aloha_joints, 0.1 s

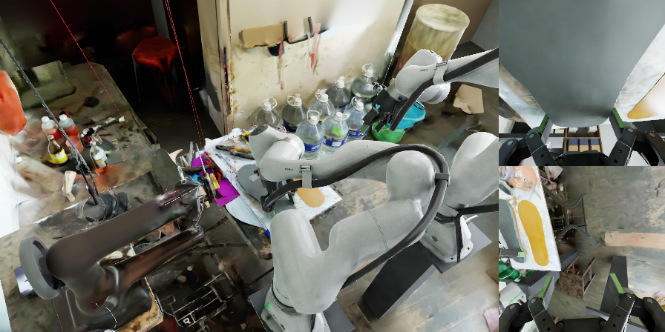R joints 27 -27 -36 -162 14 139 -14, 364 -270 179, 5 41 -91, 0 -91 -41, 90. L joints 75 -71 -100 -142 -77 86 23, 291 142 25, -44 -10 -89, 21 -98 0, 90. Camera -266 591 1173, 55 -30 -78, -47 -88 1
[1.301, -1.248, -1.750, -2.477, -1.338, 1.499, 0.395, 1.00, 0.473, -0.474, -0.629, -2.822, 0.237, 2.430, -0.240, 0.99]

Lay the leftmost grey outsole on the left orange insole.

[1.284, -1.242, -1.747, -2.492, -1.340, 1.495, 0.392, 1.00, 0.473, -0.474, -0.629, -2.822, 0.237, 2.430, -0.240, 1.00]
